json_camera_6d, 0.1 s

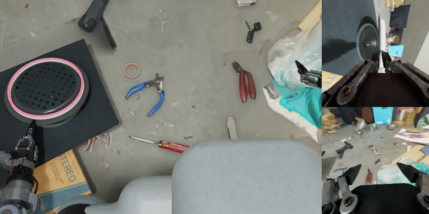R 407 -137 1068, -24 -62 75, 96 -28 8, 101. L -362 50 1142, 0 -80 60, 1 -60 -80, 10. Camera 1373, 0 -23 -97
{"right": {"position": [0.407, -0.137, 1.068], "rotation": [-0.159, -0.735, -0.659, 0.958, -0.277, 0.077], "gripper": 0.101}, "left": {"position": [-0.362, 0.050, 1.142], "rotation": [-1.000, -0.004, -0.004, 0.006, -0.599, -0.801], "gripper": 0.010}}

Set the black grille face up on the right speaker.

{"right": {"position": [0.407, -0.137, 1.068], "rotation": [-0.159, -0.735, -0.659, 0.958, -0.277, 0.077], "gripper": 0.101}, "left": {"position": [-0.363, 0.077, 1.188], "rotation": [-1.000, -0.002, 0.003, -0.001, -0.616, -0.788], "gripper": 0.000}}
